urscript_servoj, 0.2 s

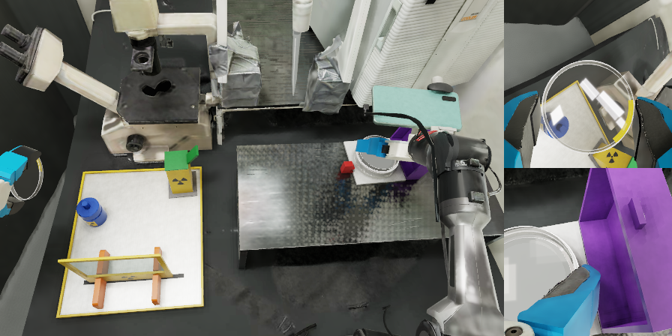R joints -16 76 -76 4 54 132, 393 -382 203, 57 -16 -80, -28 -96 -1, 88. L joints 29 71 -79 -14 57 100, 396 380 222, 71 5 -71, 64 -46 61, 97. Camera -3 10 856, 50 -12 -86, -14 -99 6
servoj([-0.2760, 1.3278, -1.3348, 0.0694, 0.9358, 2.3041]) # right
rq_move(102) # right
servoj([0.5039, 1.2471, -1.3862, -0.2439, 0.9882, 1.7438]) # left
rq_move(87) # left

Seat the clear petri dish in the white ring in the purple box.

servoj([-0.2817, 1.3183, -1.3009, 0.0689, 0.9059, 2.2978]) # right
rq_move(107) # right
rq_move(93) # left
